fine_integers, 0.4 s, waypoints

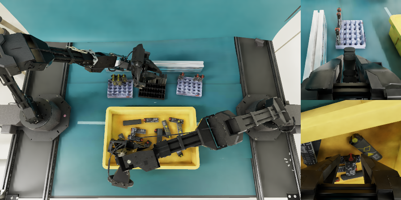R -115 98 26, 30 0 -95, 23 97 7, 33. L 169 -22 93, -12 -92 -38, -99 12 1, 20. Camera -158 24 806, 29 -1 -96, 0 -100 1
-11472,9828,2553,3485,28144,537,3292,16922,-2183,9326,13843,-15557,9191,1970

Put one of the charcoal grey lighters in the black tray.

-11492,9906,2539,3640,28165,558,401,16928,-2147,9385,13794,-15569,9262,3272
